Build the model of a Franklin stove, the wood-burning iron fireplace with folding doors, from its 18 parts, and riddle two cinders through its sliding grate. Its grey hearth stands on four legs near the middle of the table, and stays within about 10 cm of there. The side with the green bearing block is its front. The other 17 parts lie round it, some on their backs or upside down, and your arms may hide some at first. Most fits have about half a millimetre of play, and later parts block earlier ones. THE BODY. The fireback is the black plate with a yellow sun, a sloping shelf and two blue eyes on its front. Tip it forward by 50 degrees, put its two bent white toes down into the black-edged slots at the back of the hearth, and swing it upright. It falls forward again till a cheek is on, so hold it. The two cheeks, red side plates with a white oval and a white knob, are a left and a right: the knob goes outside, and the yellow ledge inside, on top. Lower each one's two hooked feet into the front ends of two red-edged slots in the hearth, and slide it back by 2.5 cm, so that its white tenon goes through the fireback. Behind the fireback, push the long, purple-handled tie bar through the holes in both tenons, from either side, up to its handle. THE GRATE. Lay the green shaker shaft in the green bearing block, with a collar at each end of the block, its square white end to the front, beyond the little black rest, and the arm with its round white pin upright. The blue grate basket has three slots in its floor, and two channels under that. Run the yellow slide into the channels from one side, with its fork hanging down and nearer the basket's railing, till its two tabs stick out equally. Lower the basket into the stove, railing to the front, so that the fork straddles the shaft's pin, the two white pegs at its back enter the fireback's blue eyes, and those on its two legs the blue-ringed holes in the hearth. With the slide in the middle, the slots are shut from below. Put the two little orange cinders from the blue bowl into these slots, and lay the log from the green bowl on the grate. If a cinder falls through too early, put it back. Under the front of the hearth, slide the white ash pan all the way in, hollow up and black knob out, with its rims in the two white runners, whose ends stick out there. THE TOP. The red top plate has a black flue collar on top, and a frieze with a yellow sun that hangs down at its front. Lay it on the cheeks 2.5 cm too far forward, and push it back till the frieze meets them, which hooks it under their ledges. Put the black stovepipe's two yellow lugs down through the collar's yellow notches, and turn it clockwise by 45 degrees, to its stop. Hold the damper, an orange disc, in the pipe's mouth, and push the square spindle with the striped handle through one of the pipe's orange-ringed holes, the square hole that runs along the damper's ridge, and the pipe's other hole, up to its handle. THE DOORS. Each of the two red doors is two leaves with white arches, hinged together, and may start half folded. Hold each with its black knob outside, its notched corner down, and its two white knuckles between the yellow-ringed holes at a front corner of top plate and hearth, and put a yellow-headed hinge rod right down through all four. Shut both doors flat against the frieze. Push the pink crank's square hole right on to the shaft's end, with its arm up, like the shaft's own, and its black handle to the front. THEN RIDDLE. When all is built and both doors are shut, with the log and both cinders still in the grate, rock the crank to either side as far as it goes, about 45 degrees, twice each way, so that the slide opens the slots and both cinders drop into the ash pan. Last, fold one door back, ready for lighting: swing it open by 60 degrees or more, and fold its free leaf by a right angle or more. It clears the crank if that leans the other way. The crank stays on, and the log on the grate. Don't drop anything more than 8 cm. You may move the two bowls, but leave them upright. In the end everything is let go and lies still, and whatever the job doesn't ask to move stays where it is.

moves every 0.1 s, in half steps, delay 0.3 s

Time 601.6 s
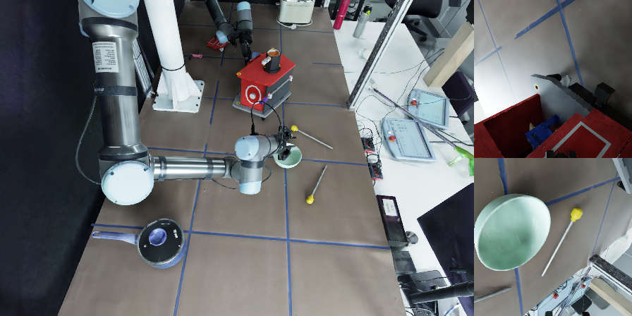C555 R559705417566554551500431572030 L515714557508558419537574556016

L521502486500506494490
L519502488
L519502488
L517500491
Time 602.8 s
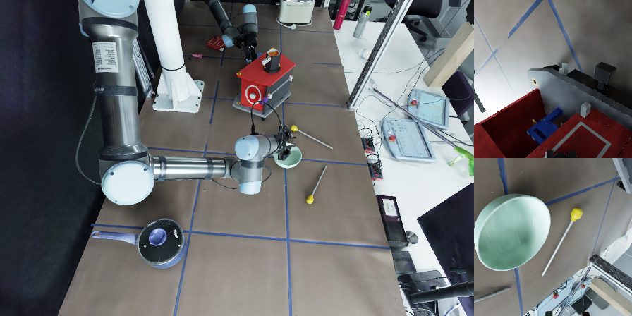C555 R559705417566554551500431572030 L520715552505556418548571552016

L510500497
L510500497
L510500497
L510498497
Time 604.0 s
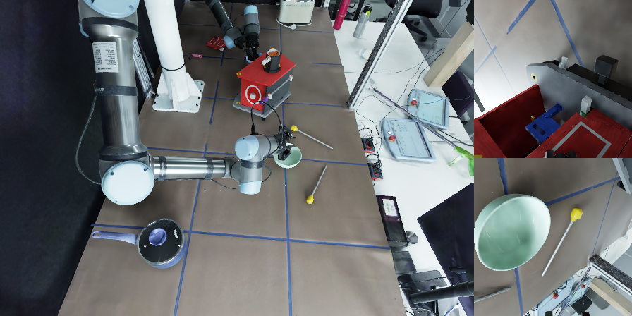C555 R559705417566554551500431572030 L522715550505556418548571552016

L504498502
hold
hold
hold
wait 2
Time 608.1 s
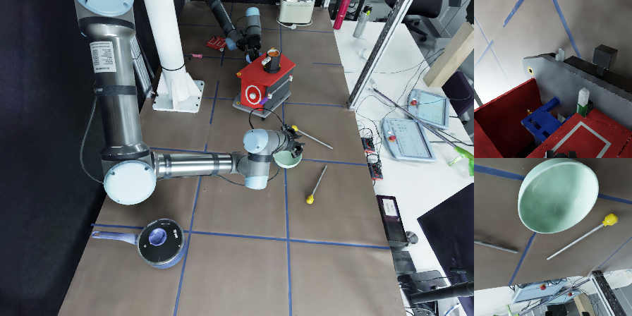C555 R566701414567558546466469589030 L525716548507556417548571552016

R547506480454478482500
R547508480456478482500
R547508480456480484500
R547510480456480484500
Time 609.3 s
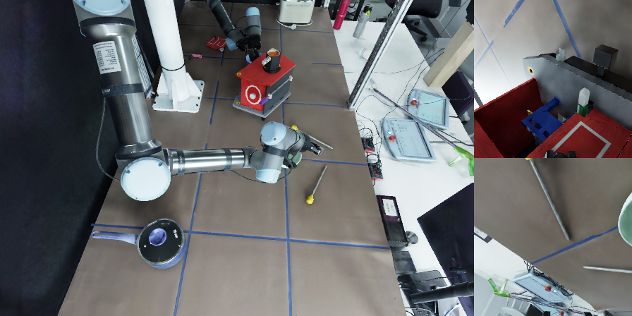C555 R582704408570565531441527576035 L525716548507556417548571552016

R542518474455476490500
R540518475455476490500
R540520475453474490500
R538520475455474490500
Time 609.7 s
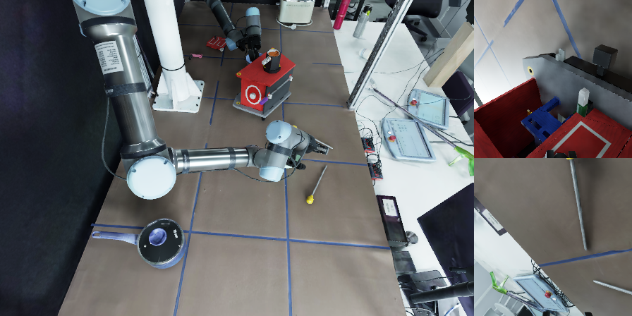C555 R588706405570567525436544563035 L525716548507556417548571552016

R530516479463480493500
R526514480465480493500
R525514482467480495500
R523514482469482494500
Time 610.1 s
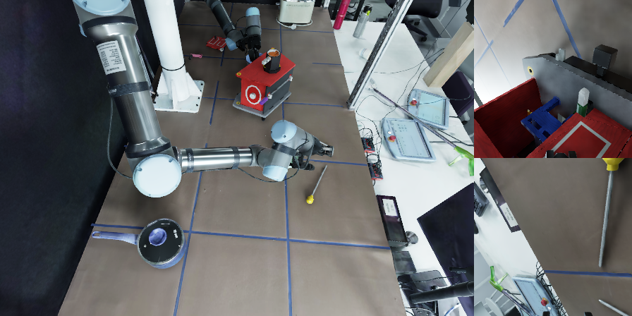C555 R592708403571568520433555549035 L526716548507556417548571552016

R521514482469480494500
R519514482469480494500
R517514483472482496500
R517514483474482496500
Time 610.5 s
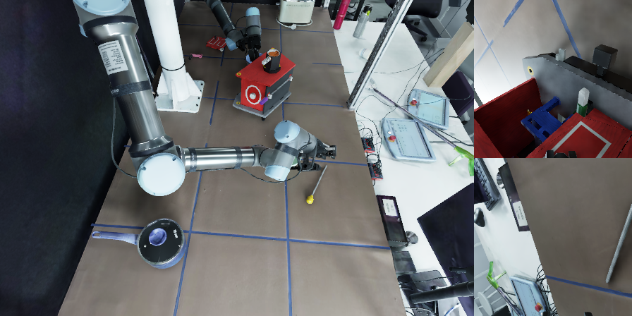C555 R595710400571568516431564533035 L526716548507556417548571552016

R513510487480486498500
R511510489482488497500
R509508489484488497500
R509508489484488497500
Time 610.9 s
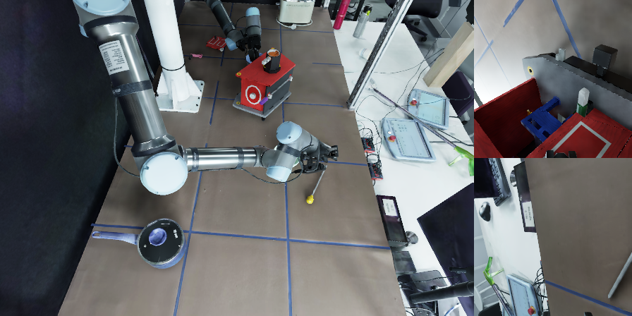C555 R597712398571569514430569519035 L526716548507556417548571552016

R509508489484488497500
R509506489484488497500
R507506489486488497500
R507506491488490499500
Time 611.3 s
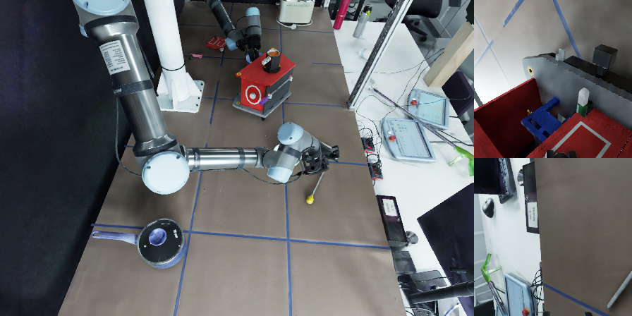C555 R598713397571569513430570511035 L526716548507556417548571552016

R507504491488490499500
R505504492490492499500
R505504494490492499500
R503504494490492499500
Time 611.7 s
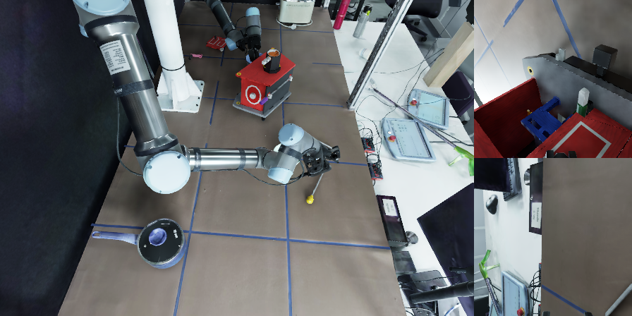C555 R599714396571569512430571503035 L526716548507556417548571552016

R503504494490492499500
R505504494490492499500
R505504494490492499500
R505504492490492499500
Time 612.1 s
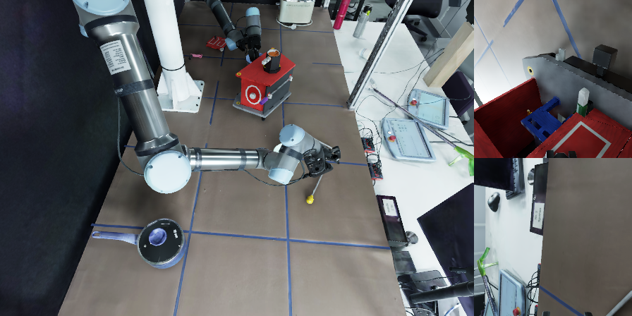C555 R599714396571570511430572497035 L526716548507556417548571552016

R505504492490492499500
R503504492492492499500
R503504494492492499500
R504502496494494499500
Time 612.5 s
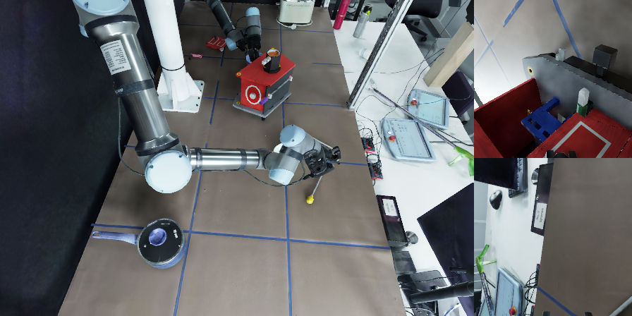C555 R600715395571570511431571492035 L526716548507556417548571552016

hold
hold
hold
hold
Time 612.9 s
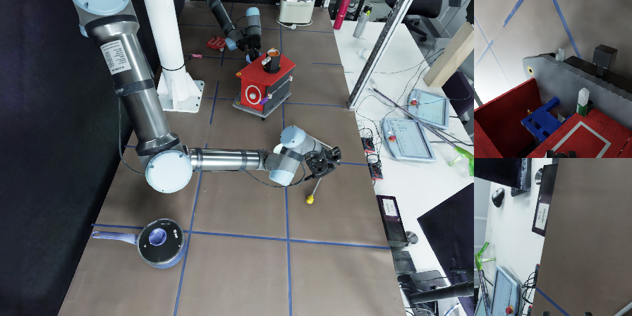C555 R600716394571570511431571487035 L526716548507556417548571552016

R503506492490490499500
R505512484478478498500
R504518478468468497500
R504524476461460495500
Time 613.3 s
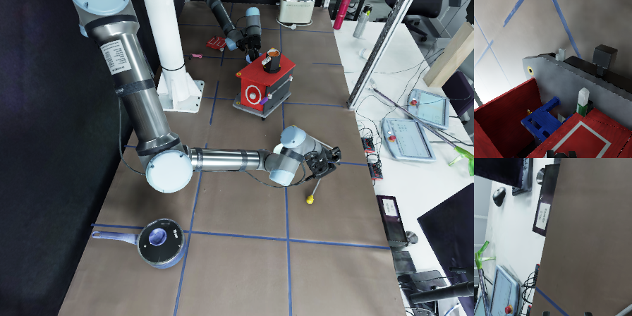C555 R600716394571570511432572486035 L526716548507556417548571552016

R502526474457456495500
R500526472457454495500
R496526472457452495500
R494526472457450495500
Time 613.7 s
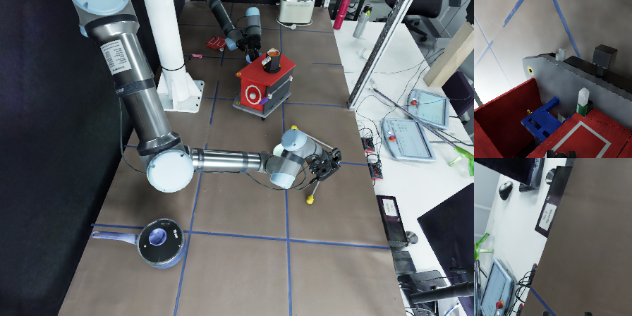C555 R601718392570570511435570470035 L526716548507556417548571552016

R490526473459450493500
R488526473459448493500
R484526473459448493500
R482526471461448493500
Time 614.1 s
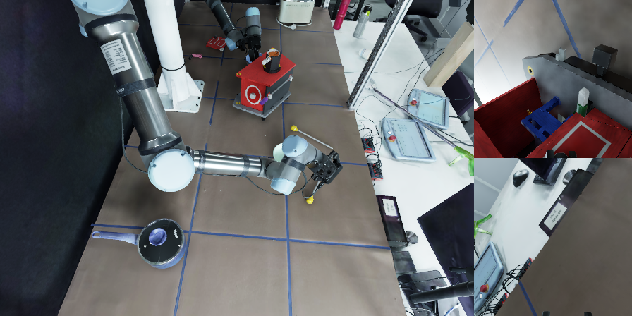C555 R601721388570571512445563445035 L526716548507556417548571552016

R478524472461446493500
R476524472461446495500
R474524472463446493500
R472524474463446493500
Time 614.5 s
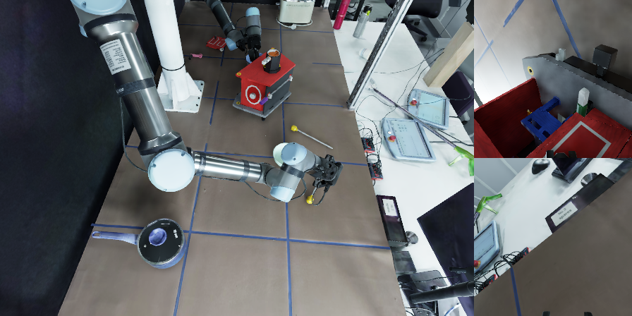C555 R599724385569571515461554425035 L526716548507556417548571552016

R470522474465446493500
R468522475465446493500
R466522475465446493500
R466522473467448493500
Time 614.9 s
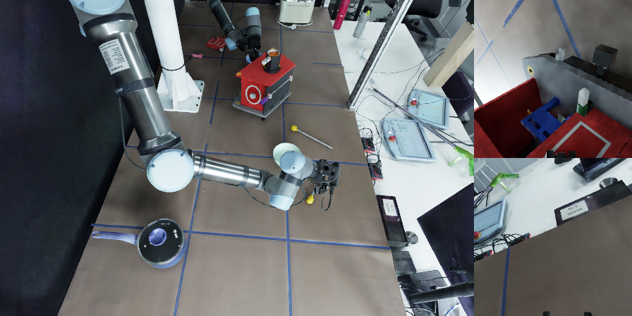C555 R596727381567572519481541411035 L526716548507556417548571552016

R464522473467448491500
R462522473469450491500
R460522473469450491500
R460520475469450491500
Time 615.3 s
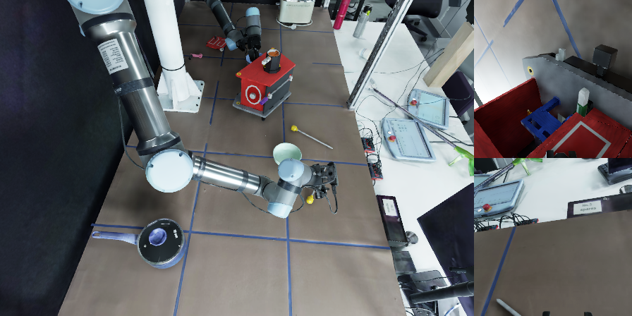C555 R592729379564573524504528404035 L526716548507556417548571552016

R458520475471452490500
R458520475471452490500
R458520475471454490500
R460520477473456490500
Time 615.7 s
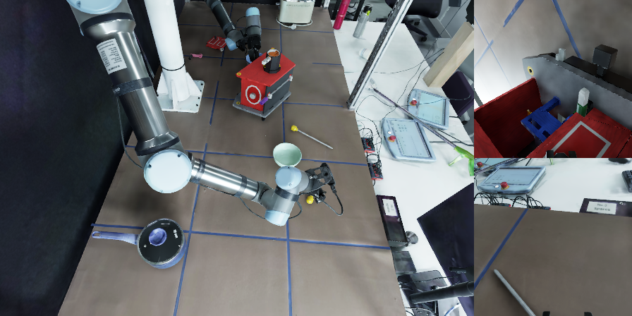C555 R588731376562574527525514404035 L526716548507556417548571552016

R466516481479466494500
R468514483479468494500
R471512484481470494500
R473512486481470494500
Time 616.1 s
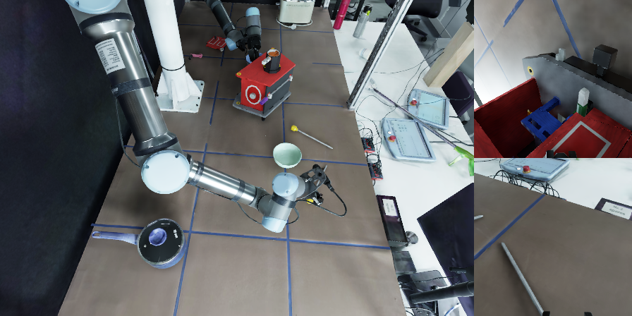C555 R583734373559574530544502410035 L526716548507556417548571552016

R473512486483472493500
R473512486483472493500
R475512488485474493500
R477510488485476493500
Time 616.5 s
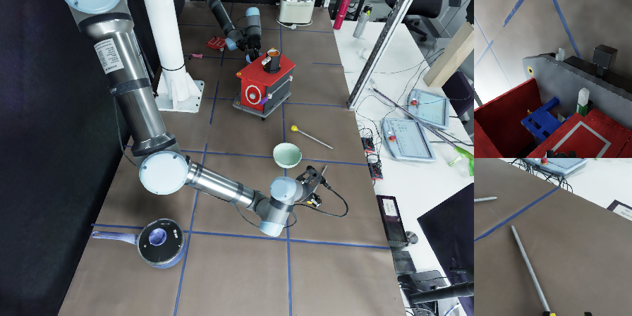C555 R581735371558575532554494416035 L526716548507556417548571552016

R481508492490482495500
R483508491490484495500
R485508493490486497500
R485508493490486497500
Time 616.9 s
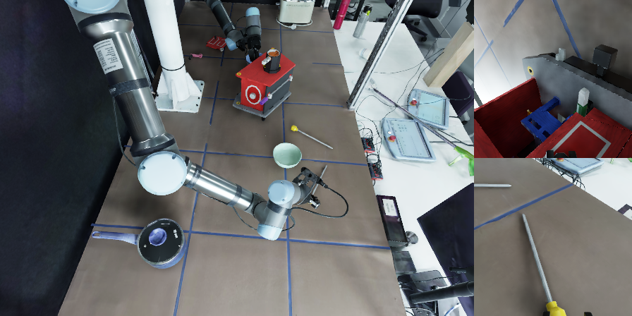C555 R578736370556576533563487423035 L526716548507556417548571552016

R485508493490486497500
R485508493490486497500
R488506495492486497500
R488506495492488497500
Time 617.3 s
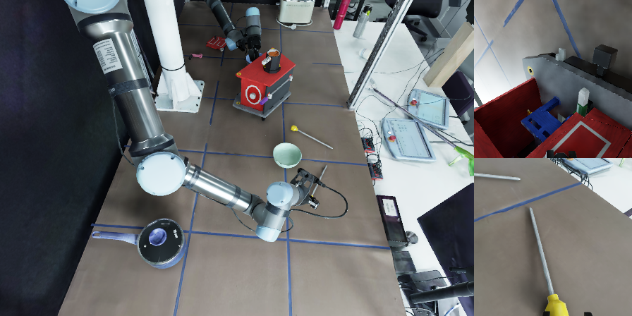C555 R576737369556576534568481429035 L526716548507556417548571552016

R490504497494490497500
R492506495494490497500
R492506497494490497500
R492506497494490497500
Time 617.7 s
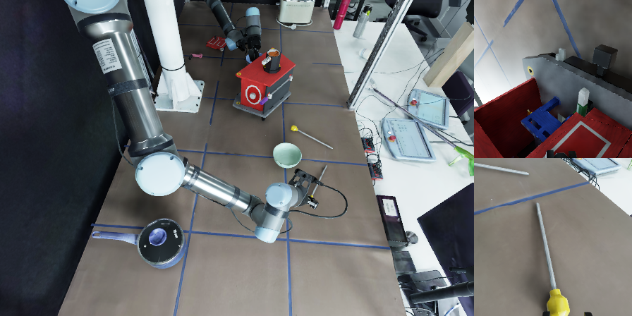C555 R575738368555576534572477434035 L526716548507556417548571552016

R492506497492488497500
R492506499492488497500
R490506497492488497500
R490508497492488497500
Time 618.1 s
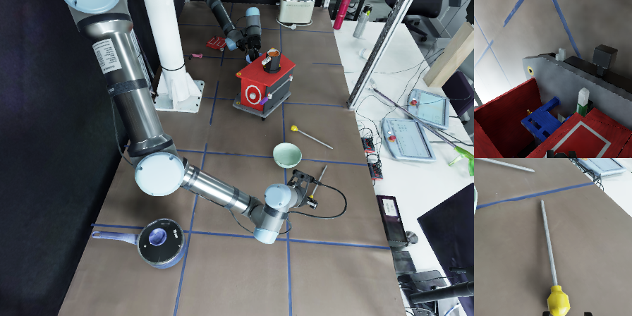C555 R574738368555576534574474438035 L526716548507556417548571552016

R490508497492488497500
R492508499490486497500
R492510499488484495500
R494510500488484495500
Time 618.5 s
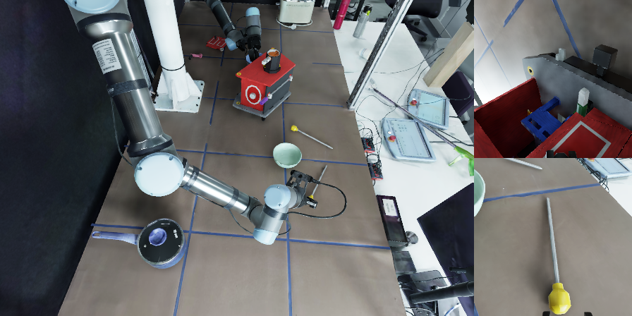C555 R573738367555577534577471443035 L526716548507556417548571552016

R494508500492488497500
R496508502494492499500
R496506502
R496506502
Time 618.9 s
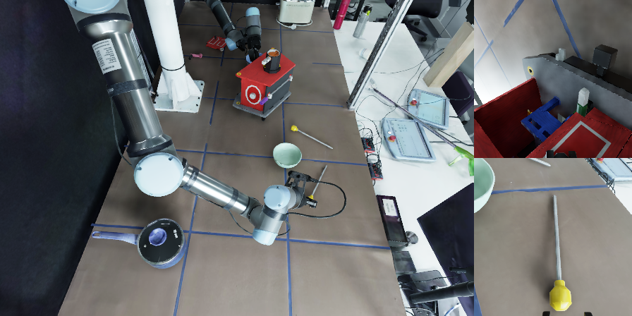C555 R573739367554577534579466449035 L526716548507556417548571552016

R498504502
R498504502
hold
hold
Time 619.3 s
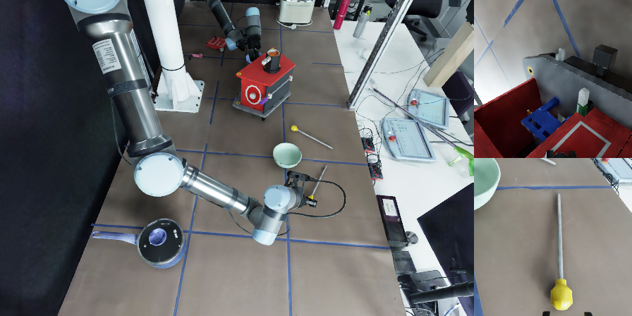C555 R572739367554577534580465452035 L526716548507556417548571552016

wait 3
R504504504 L500498500
R508512505
R515520509502498500500
R521528512
R523534514
R525536516
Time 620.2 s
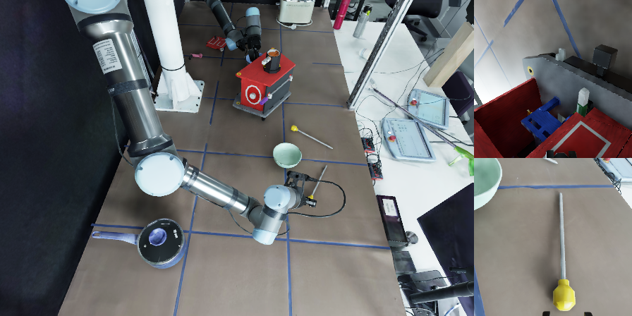C555 R572740367553578534581465452035 L525716548507556417548571552016

R525538516
R523532514
R521530514
R521528512
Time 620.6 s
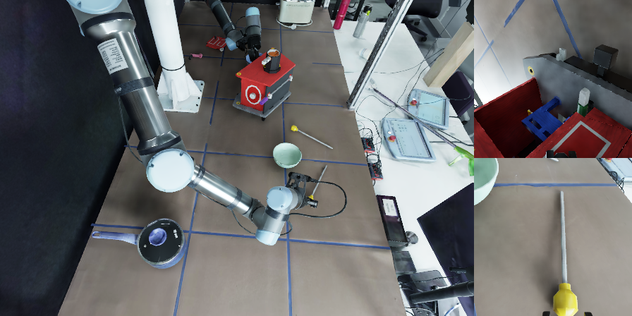C555 R575744369553577535581466452035 L525716548507556417548571552016

R519524512
R517522511
R513516507
R508510505
